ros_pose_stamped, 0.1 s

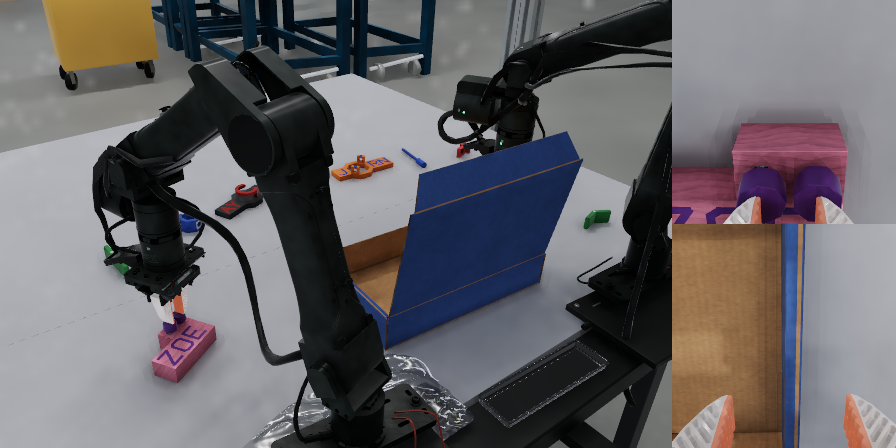R 206 -171 111, 2 -2 -100, -4 -100 1, 45. L 316 393 57, -1 1 -100, 54 -84 -1, 22. Camera -404 589 625, 71 -48 -51, -56 -83 0
right_pose: {position: {x: 0.2060, y: -0.1709, z: 0.1113}, orientation: {x: 1.000, y: -0.021, z: 0.008, w: 0.007}}
right_gripper: {position: 0.0447}
left_pose: {position: {x: 0.3158, y: 0.3935, z: 0.0570}, orientation: {x: -0.960, y: -0.280, z: 0.005, w: 0.005}}
left_gripper: {position: 0.0220}

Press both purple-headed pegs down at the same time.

right_pose: {position: {x: 0.2061, y: -0.1708, z: 0.1113}, orientation: {x: 1.000, y: -0.021, z: 0.008, w: 0.007}}
right_gripper: {position: 0.0454}
left_pose: {position: {x: 0.3009, y: 0.3879, z: 0.0333}, orientation: {x: -0.959, y: -0.279, z: 0.045, w: 0.001}}
left_gripper: {position: 0.0213}
